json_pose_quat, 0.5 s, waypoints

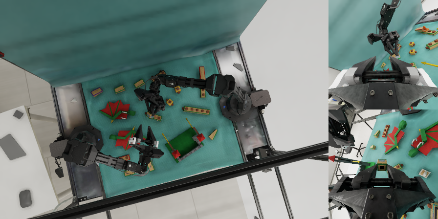R 62 46 171, -67 41 -62, 74 40 -54, 31. L -15 91 263, 95 -31 -11, -30 -70 -65, 46. Camera -94 22 1495, 12 -4 -99, -24 -97 1
{"right": {"position": [0.062, 0.046, 0.171], "rotation": [0.432, -0.547, -0.715, 0.048], "gripper": 0.031}, "left": {"position": [-0.015, 0.091, 0.263], "rotation": [0.130, -0.650, 0.364, -0.655], "gripper": 0.046}}

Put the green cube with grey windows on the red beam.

{"right": {"position": [0.051, 0.068, 0.260], "rotation": [0.594, -0.541, -0.593, 0.051], "gripper": 0.000}, "left": {"position": [-0.013, 0.092, 0.262], "rotation": [0.133, -0.648, 0.365, -0.655], "gripper": 0.047}}
